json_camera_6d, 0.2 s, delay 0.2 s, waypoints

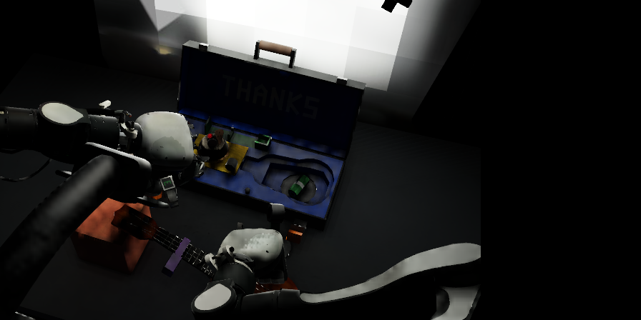R 11 214 979, -40 43 81, 38 -72 57, 81, tips -45 -126 68, -44 -17 76, -30 -74 2, -42 -74 -12, -52 -71 -29. L -124 43 1019, 5 70 71, 92 -31 24, 20, tips 12 -92 76, 12 -45 78, 18 -73 14, 36 -72 6, 55 -70 -2. Camera 938, 0 -64 -77
{"right": {"position": [0.011, 0.214, 0.979], "rotation": [-0.833, -0.539, -0.123, 0.384, -0.724, 0.573], "gripper": 0.081, "thumb": [-0.045, -0.126, 0.068], "index": [-0.044, -0.017, 0.076], "middle": [-0.030, -0.074, 0.002], "ring": [-0.042, -0.074, -0.012], "little": [-0.052, -0.071, -0.029]}, "left": {"position": [-0.124, 0.043, 1.019], "rotation": [-0.391, -0.642, 0.659, 0.919, -0.310, 0.243], "gripper": 0.020, "thumb": [0.012, -0.092, 0.076], "index": [0.012, -0.045, 0.078], "middle": [0.018, -0.073, 0.014], "ring": [0.036, -0.072, 0.006], "little": [0.055, -0.070, -0.002]}}

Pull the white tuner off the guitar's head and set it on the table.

{"right": {"position": [0.011, 0.215, 0.980], "rotation": [-0.839, -0.531, -0.124, 0.374, -0.726, 0.577], "gripper": 0.067, "thumb": [-0.045, -0.126, 0.068], "index": [-0.044, -0.017, 0.076], "middle": [-0.030, -0.074, 0.002], "ring": [-0.042, -0.074, -0.012], "little": [-0.052, -0.071, -0.029]}, "left": {"position": [-0.072, 0.076, 1.049], "rotation": [-0.098, -0.656, 0.748, 0.995, -0.072, 0.068], "gripper": 0.004, "thumb": [0.012, -0.092, 0.076], "index": [0.012, -0.045, 0.078], "middle": [0.018, -0.073, 0.014], "ring": [0.036, -0.072, 0.006], "little": [0.055, -0.070, -0.002]}}
